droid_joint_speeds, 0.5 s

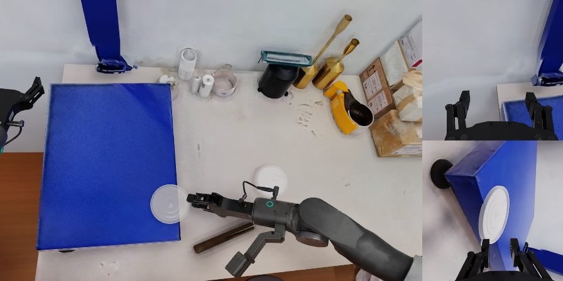R joints 35 88 -69 -126 -36 -22 -1, 308 -122 128, 35 81 -47, 17 44 88, 27. L joints -9 9 -3 -116 -7 52 -10, 568 229 226, 94 -14 -30, -15 -99 -1, 72. Camera 150 2 865, 37 -22 -90, -13 -97 19

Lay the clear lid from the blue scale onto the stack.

[-0.15, 0.07, -0.15, 0.05, -0.23, 0.10, -0.47, 0.50, 0.00, 0.00, 0.00, 0.00, 0.00, 0.00, 0.00, 0.00]
